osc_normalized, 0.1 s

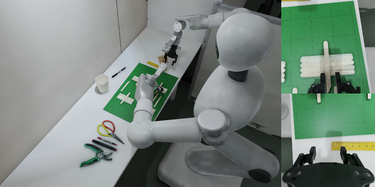R 432 -292 87, 0 34 -94, 100 -1 0, 49. L 399 -77 39, 2 -58 -82, -100 -4 0, 19. Camera 35 721 1131, 32 -51 -80, -85 -53 0

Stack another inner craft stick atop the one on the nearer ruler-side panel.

[0.000, 0.000, 0.000, 0.000, 0.000, 0.000, -0.41, -0.029, 0.129, -0.020, 0.000, 0.000, 0.000, 0.47]
